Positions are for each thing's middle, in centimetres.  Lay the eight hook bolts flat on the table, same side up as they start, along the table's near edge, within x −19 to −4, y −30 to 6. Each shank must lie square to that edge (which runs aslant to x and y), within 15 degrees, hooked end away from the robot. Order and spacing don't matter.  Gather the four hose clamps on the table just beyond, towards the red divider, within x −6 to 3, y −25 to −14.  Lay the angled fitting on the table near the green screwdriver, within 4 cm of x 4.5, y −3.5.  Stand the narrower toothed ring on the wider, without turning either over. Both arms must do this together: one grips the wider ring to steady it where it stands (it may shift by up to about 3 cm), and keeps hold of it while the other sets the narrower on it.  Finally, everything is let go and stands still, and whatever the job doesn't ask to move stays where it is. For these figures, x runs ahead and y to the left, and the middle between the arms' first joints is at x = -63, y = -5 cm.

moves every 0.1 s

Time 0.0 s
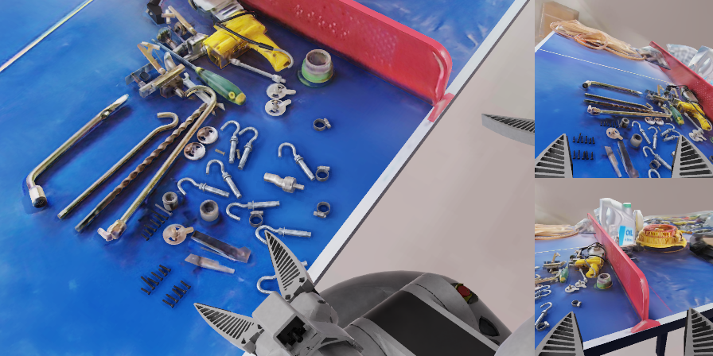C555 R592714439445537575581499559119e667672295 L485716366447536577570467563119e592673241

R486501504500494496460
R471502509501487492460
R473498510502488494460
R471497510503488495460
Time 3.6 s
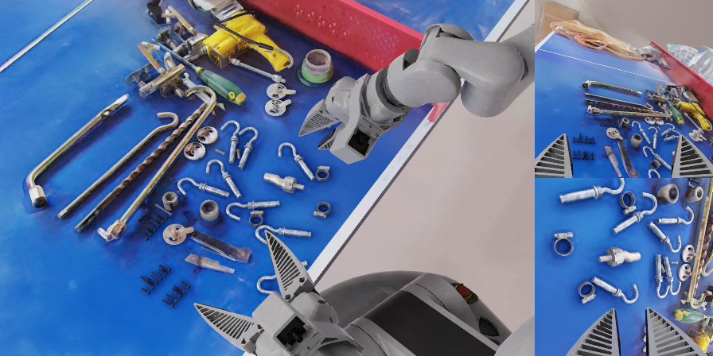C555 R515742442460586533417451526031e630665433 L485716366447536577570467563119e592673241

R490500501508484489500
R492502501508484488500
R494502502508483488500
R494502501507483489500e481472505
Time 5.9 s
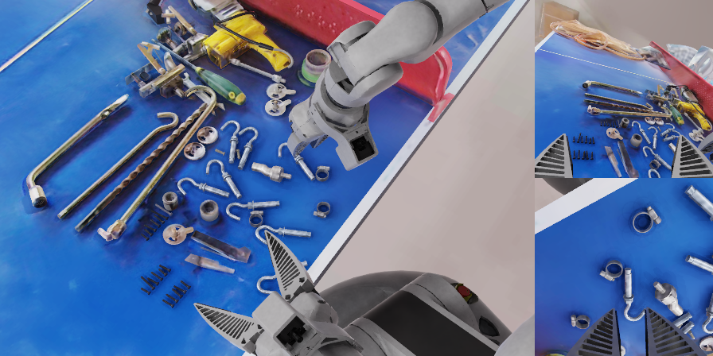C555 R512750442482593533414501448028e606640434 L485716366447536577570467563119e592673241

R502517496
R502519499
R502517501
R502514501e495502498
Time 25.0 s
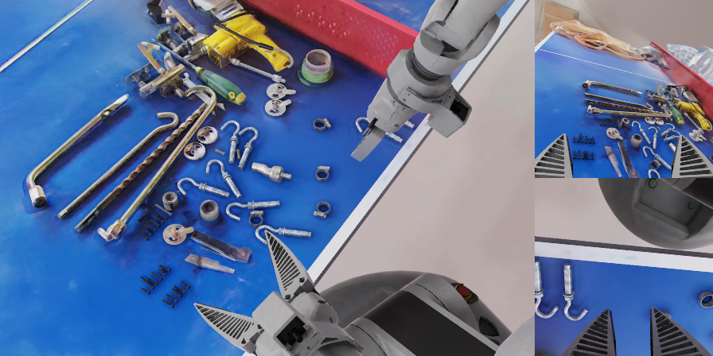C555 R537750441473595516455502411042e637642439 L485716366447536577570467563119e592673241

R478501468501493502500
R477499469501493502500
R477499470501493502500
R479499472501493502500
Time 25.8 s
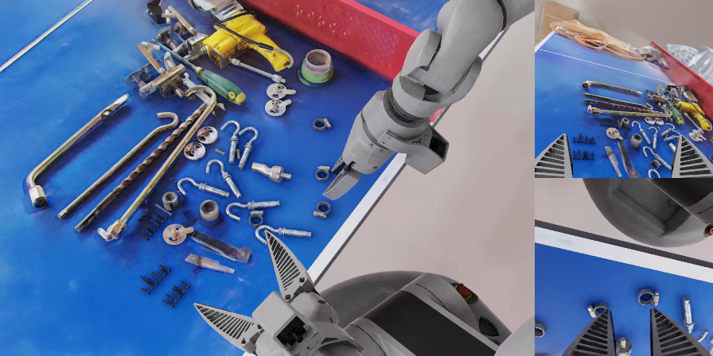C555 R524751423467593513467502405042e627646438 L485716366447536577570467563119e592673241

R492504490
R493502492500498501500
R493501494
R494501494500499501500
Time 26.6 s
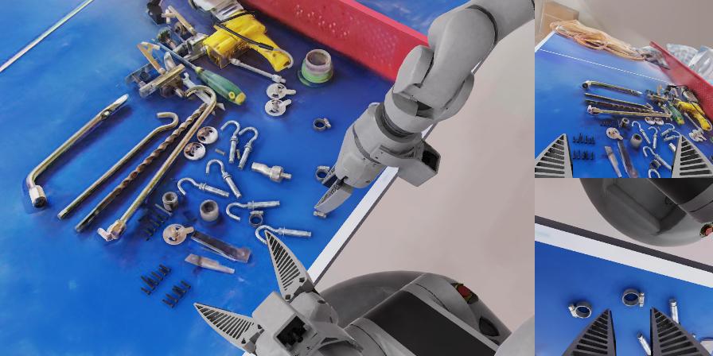C555 R520754419465593513471502404042e623648437 L485716366447536577570467563119e592673241

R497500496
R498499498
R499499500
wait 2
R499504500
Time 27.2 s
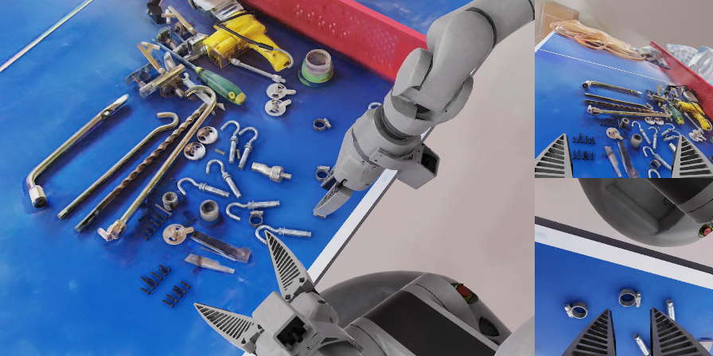C555 R520754418465593513471502404042e623649437 L485716366447536577570467563119e592673241

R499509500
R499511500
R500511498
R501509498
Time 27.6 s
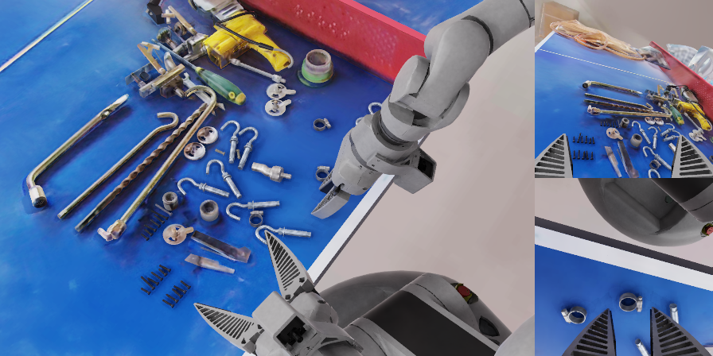C555 R519757419465593513471502404042e622651437 L485716366447536577570467563119e592673241

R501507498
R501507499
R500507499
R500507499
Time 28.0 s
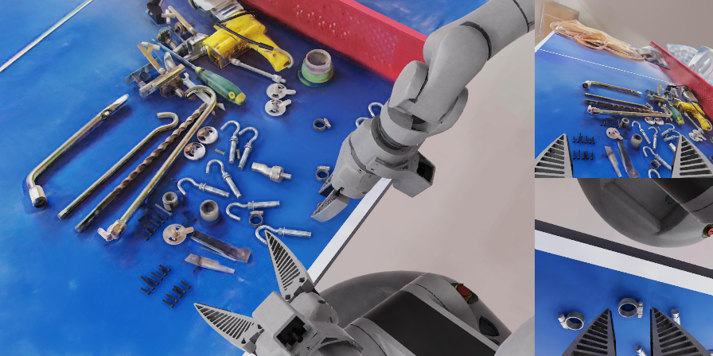C555 R519760419465593513471502404042e622652437 L485716366447536577570467563119e592673241

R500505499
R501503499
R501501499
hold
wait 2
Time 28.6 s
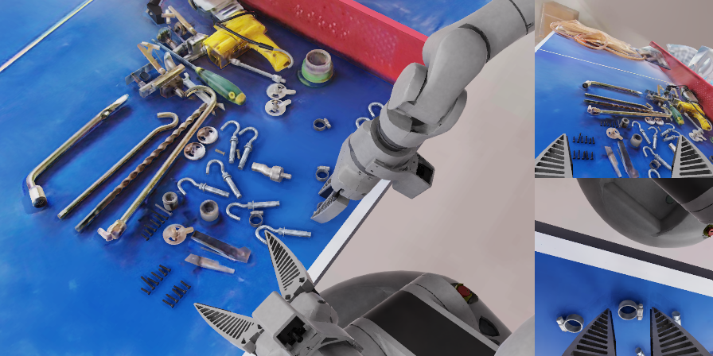C555 R519760419465593513471502404042e622652436 L485716366447536577570467563119e592673241

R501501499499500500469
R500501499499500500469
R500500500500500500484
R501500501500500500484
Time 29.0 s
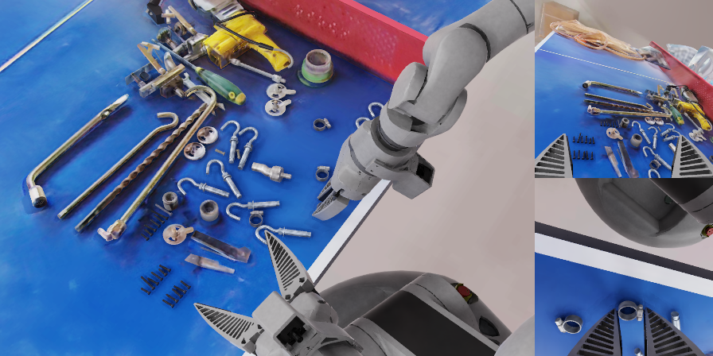C555 R519761418465593512471502404027e622652437 L485716366447536577570467563119e592673241

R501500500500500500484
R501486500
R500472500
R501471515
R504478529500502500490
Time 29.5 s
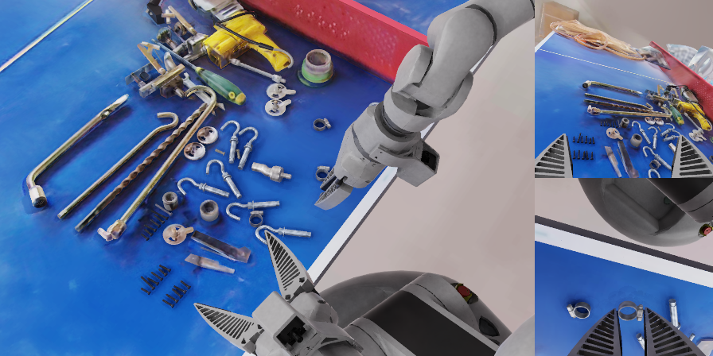C555 R520753421465593512471501404027e624648438 L485716366447536577570467563119e592673241

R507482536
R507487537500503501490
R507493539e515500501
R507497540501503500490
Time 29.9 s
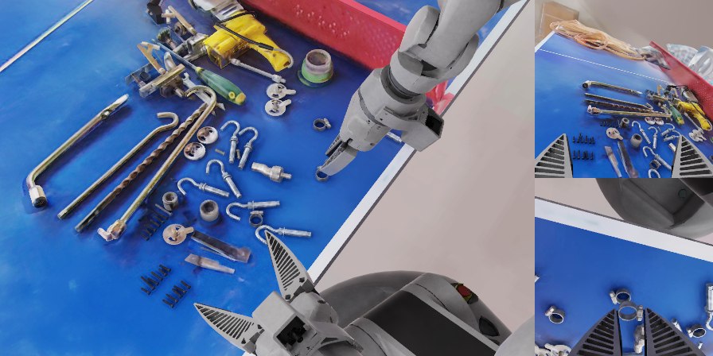C555 R523749435465593514468502405027e630645438 L485716366447536577570467563119e592673241

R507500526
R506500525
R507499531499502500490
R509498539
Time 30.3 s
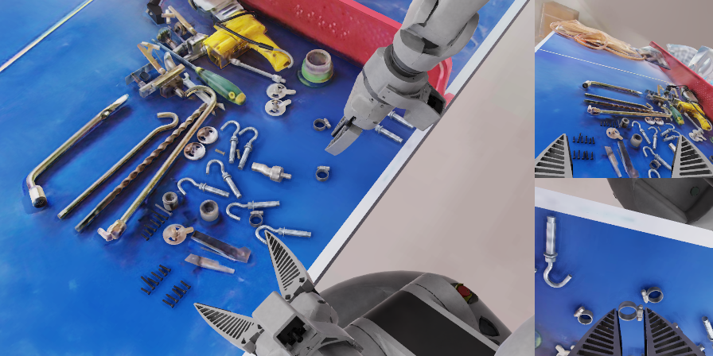C555 R526750447465593514465501406027e632645439 L485716366447536577570467563119e592673241

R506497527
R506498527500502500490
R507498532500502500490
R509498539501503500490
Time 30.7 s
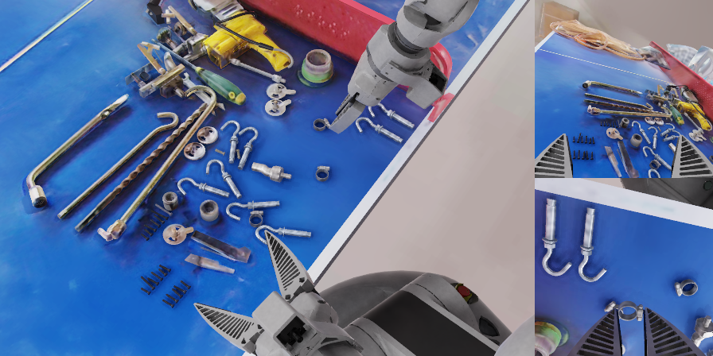C555 R528750458465593515463501407027e633645439 L485716366447536577570467563119e592673241

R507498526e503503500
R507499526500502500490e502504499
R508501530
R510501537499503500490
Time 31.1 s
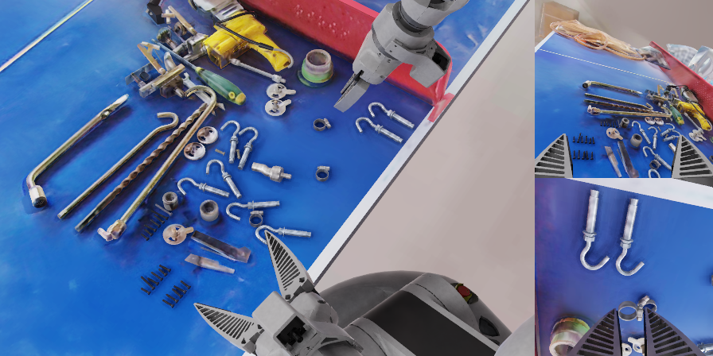C555 R531750471466593516461501408027e634646438 L485716366447536577570467563119e592673241

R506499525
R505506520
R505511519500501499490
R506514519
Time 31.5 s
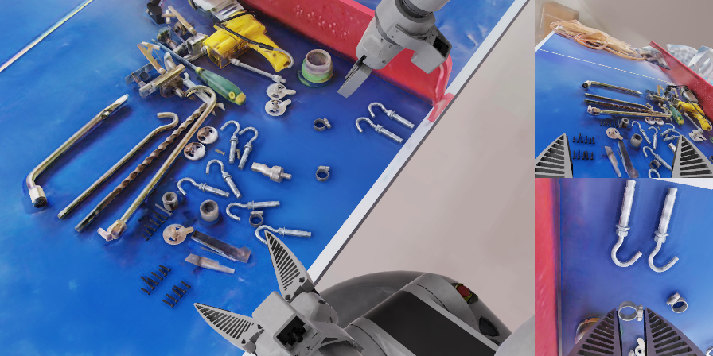C555 R534752480466593517459501409027e632647438 L485716366447536577570467563119e592673241

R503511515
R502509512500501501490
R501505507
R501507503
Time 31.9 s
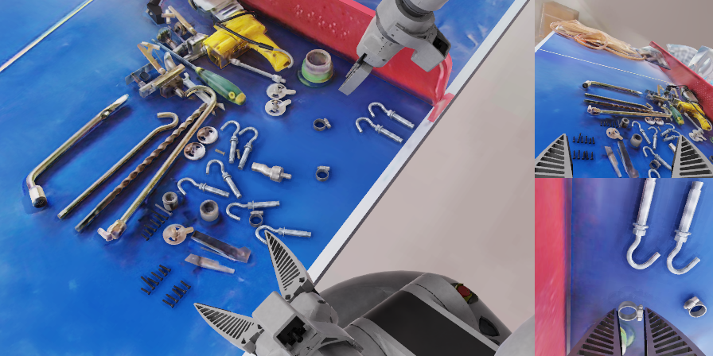C555 R535756484466593517458501409027e631648438 L485716366447536577570467563119e592673241

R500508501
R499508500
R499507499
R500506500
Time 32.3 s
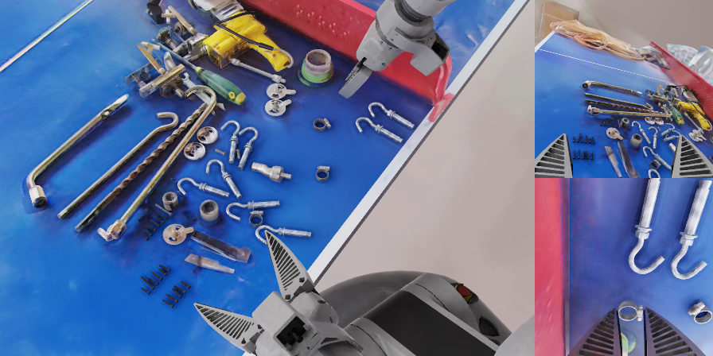C555 R535758484466593517458501409027e631650438 L485716366447536577570467563119e592673241

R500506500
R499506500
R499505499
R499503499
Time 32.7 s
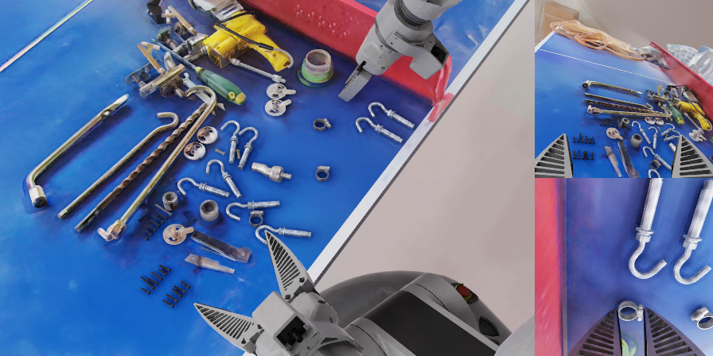C555 R535760484466593517458501409027e631651438 L485716366447536577570467563119e592673241

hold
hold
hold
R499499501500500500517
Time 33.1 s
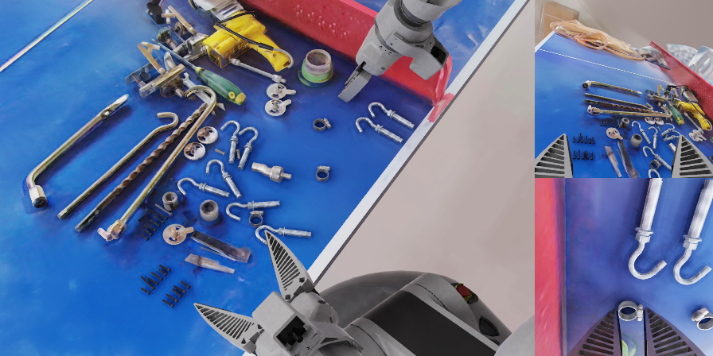C555 R535760484466593517458501409028e631650438 L485716366447536577570467563119e592673241

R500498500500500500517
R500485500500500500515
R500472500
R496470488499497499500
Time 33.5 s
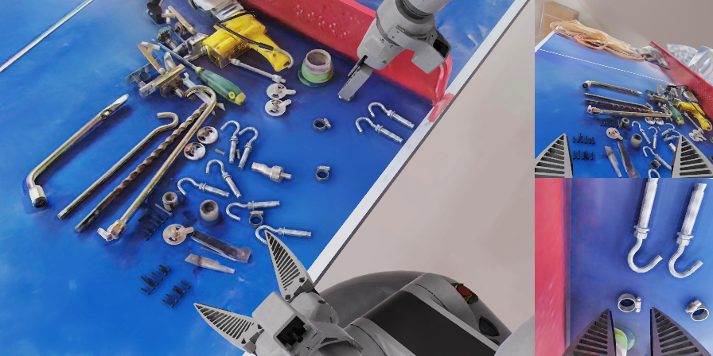C555 R535755483467593517459501409042e631648438 L485716366447536577570467563119e592673241

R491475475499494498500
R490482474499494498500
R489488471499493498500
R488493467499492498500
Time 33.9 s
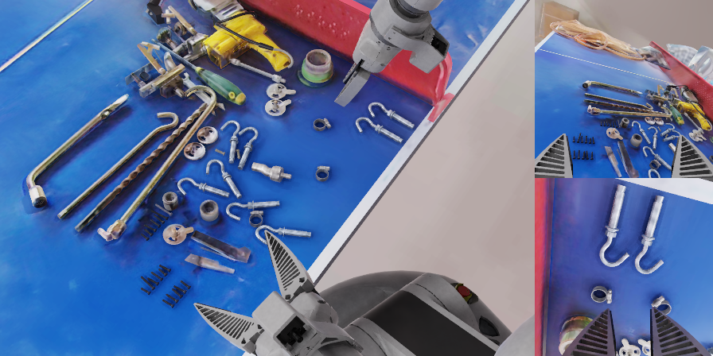C555 R531750472468594512467501406042e629645439 L485716366447536577570467563119e592673241

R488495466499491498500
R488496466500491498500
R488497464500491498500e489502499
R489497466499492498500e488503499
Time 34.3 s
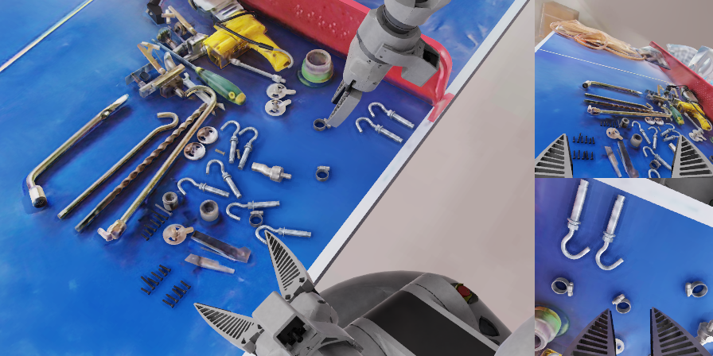C555 R526749459469595508478501402042e625644438 L485716366447536577570467563119e592673241

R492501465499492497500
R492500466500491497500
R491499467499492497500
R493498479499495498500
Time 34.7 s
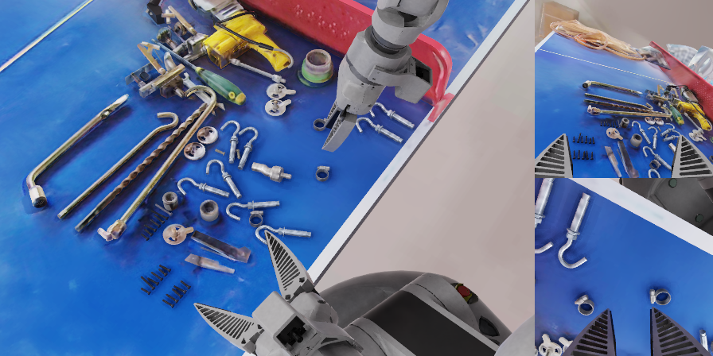C555 R523750447472596504489501401042e620644438 L485716366447536577570467563119e592673241

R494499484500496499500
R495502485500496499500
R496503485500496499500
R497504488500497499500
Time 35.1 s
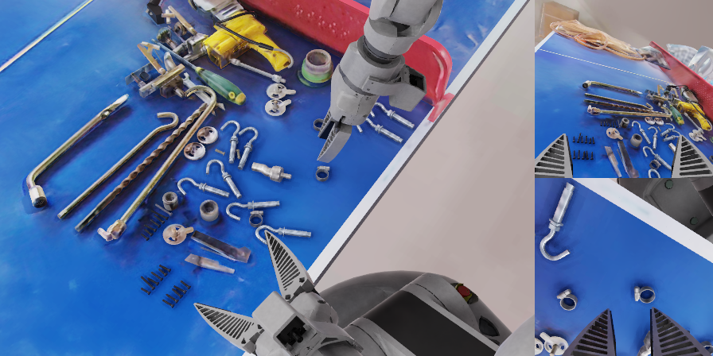C555 R521751442473596503493501400042e618644437 L485716366447536577570467563119e592673241

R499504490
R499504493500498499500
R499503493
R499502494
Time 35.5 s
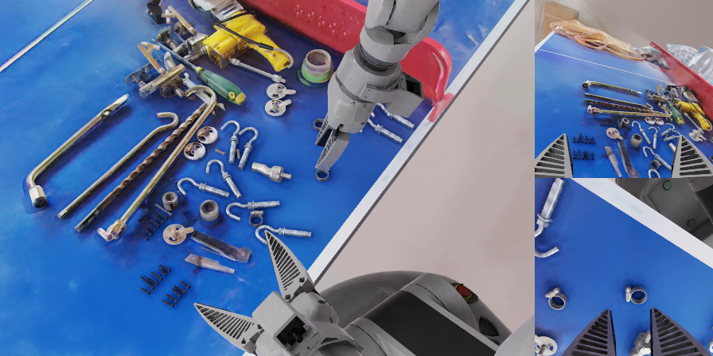C555 R520752440473596503496501400042e616645437 L485716366447536577570467563119e592673241

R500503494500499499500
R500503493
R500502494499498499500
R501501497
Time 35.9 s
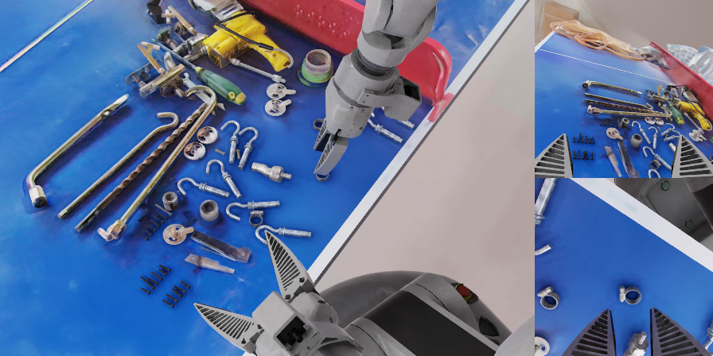C555 R519753437473596501498501400042e615645436 L485716366447536577570467563119e592673241

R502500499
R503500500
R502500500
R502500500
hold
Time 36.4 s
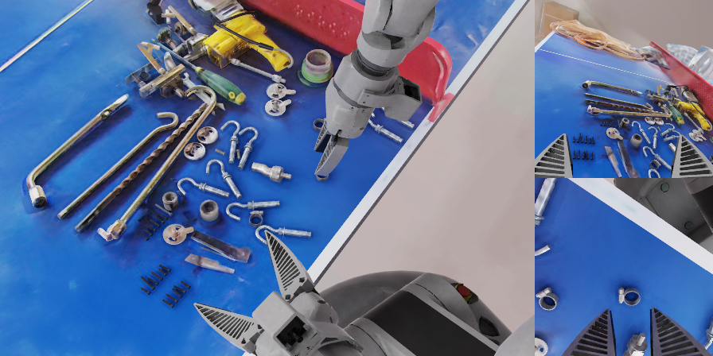C555 R520753437474597501498501400042e615646436 L485716366447536577570467563119e592673241

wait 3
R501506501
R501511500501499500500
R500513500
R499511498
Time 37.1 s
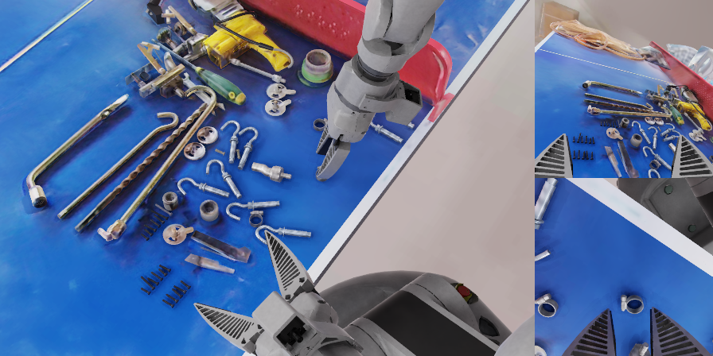C555 R521757438475597502499502400042e615647436 L485716366447536577570467563119e592673241

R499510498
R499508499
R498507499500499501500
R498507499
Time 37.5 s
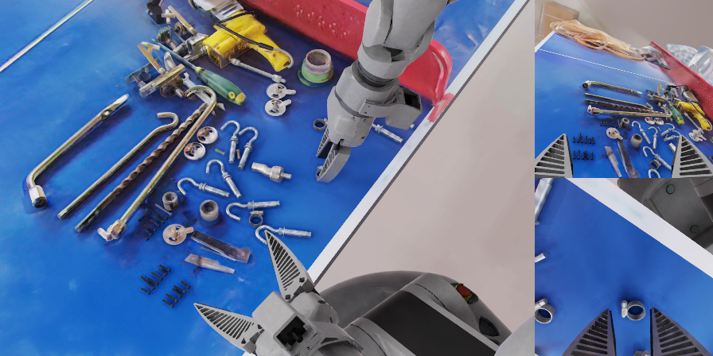C555 R521759438474597503499502400042e615648436 L485716366447536577570467563119e592673241

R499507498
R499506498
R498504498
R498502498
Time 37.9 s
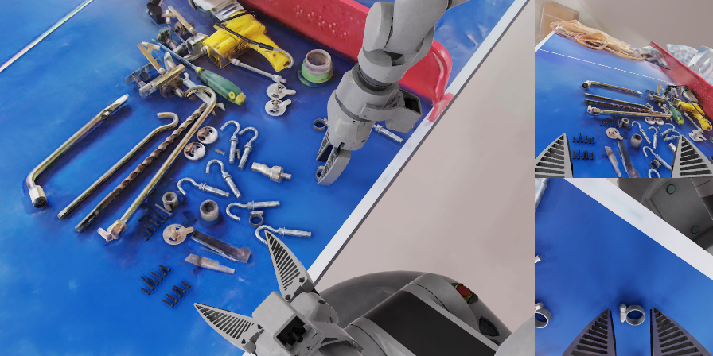C555 R521761438474597502500502400042e615649436 L485716366447536577570467563119e592673241

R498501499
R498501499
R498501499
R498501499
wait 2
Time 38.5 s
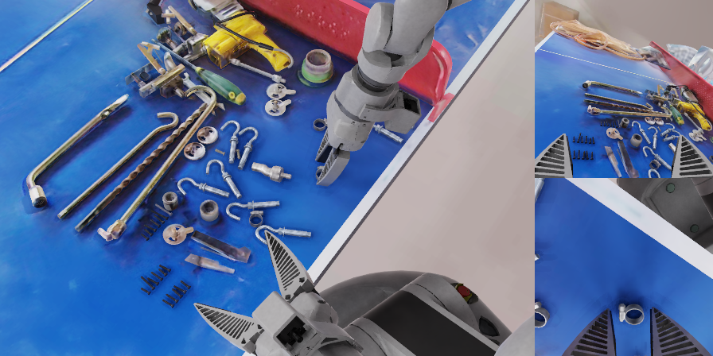C555 R521761437474597502500502400042e615649436 L485716366447536577570467563119e592673241

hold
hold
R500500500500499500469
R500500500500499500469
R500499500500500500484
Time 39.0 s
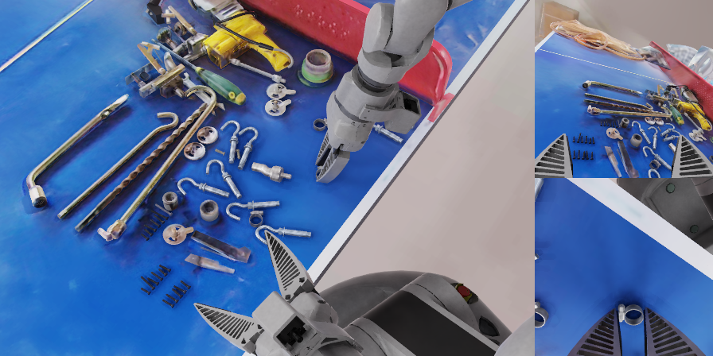C555 R521761437474596502500502400028e615649436 L485716366447536577570467563119e592673241

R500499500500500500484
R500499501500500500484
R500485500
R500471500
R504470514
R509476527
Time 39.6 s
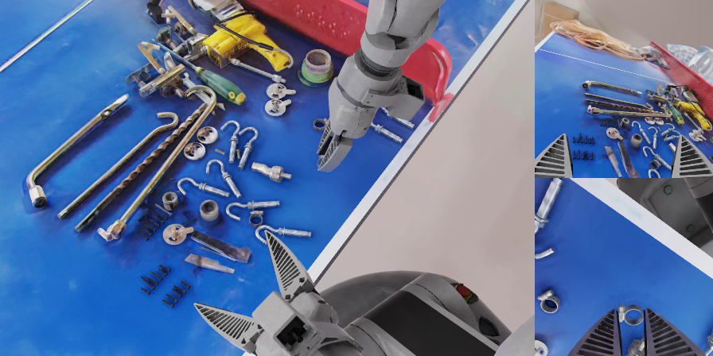C555 R521753439474596501501501400028e617645437 L485716366447536577570467563119e592673241

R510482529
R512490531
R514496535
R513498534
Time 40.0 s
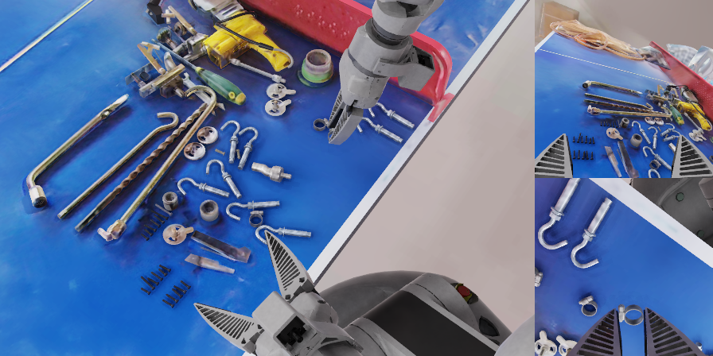C555 R527750451474597501501502400028e620642438 L485716366447536577570467563119e592673241

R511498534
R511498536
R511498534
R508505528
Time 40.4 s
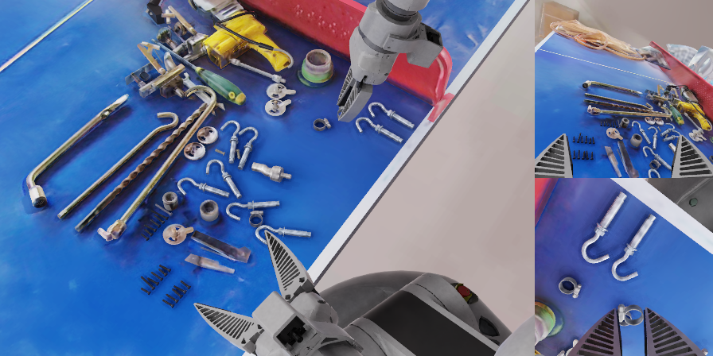C555 R531751464474597502501502400028e623641438 L485716366447536577570467563119e592673241

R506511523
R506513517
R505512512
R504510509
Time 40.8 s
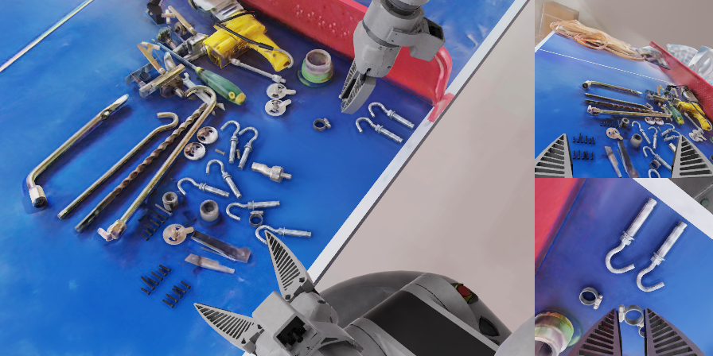C555 R533755471474596502500502400027e623643438 L485716366447536577570467563119e592673241

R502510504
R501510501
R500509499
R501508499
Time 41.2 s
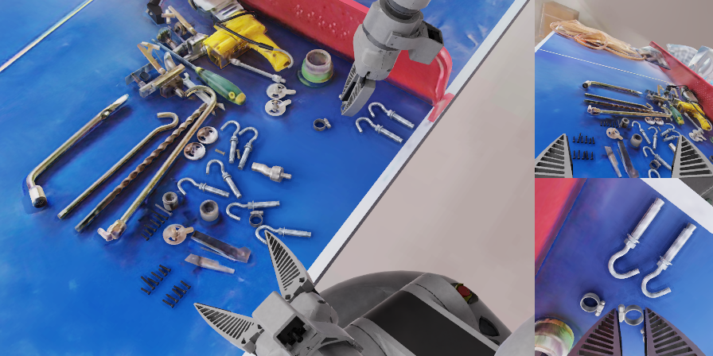C555 R533758471474596502500502400027e622645438 L485716366447536577570467563119e592673241

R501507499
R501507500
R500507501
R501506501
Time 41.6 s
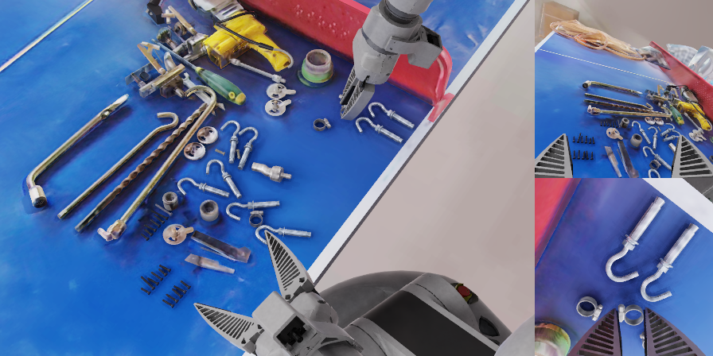C555 R533760471474596501500502400027e622646438 L485716366447536577570467563119e592673241

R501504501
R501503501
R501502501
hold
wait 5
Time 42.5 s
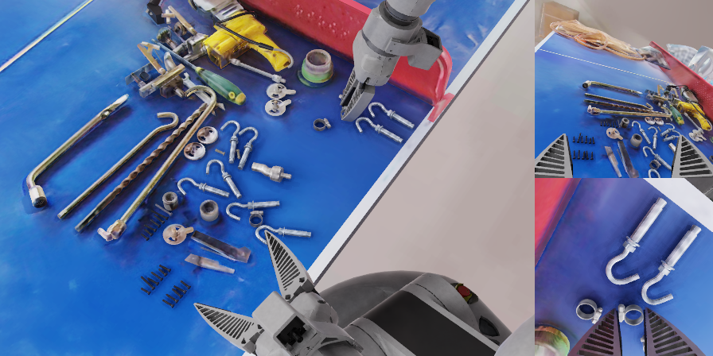C555 R534761471474596502500502400027e622646438 L485716366447536577570467563119e592673241

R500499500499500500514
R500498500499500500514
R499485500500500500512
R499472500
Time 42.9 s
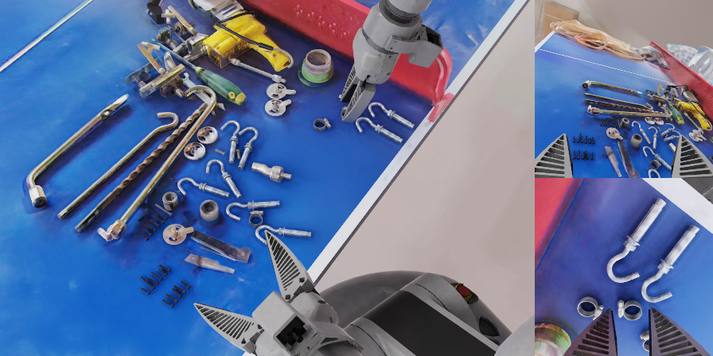C555 R534758471474597502501502400039e621645438 L485716366447536577570467563119e592673241

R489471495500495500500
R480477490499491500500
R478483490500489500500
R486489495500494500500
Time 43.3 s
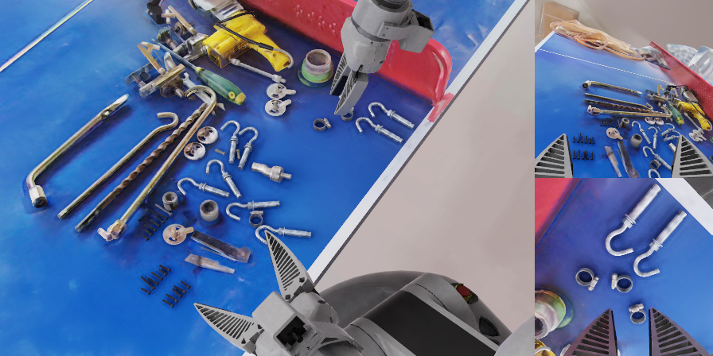C555 R528751468474597498511501401039e617641437 L485716366447536577570467563119e592673241

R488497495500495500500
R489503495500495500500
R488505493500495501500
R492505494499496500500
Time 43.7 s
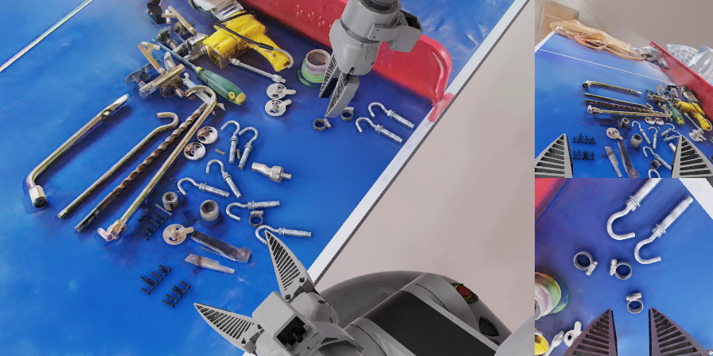C555 R524752467474597497518502402039e614641437 L485716366447536577570467563119e592673241

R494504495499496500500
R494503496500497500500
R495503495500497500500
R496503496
